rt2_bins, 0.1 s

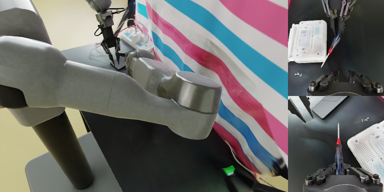R 359 39 79, 6 49 -87, 85 -48 -22, 17. L 356 169 121, -4 -50 -87, -100 9 -1, 21. Camera 53 -607 867, 32 55 -77, 86 -51 0

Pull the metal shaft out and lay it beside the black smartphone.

0 125 133 128 129 129 141 255 128 128 128 128 128 128 198
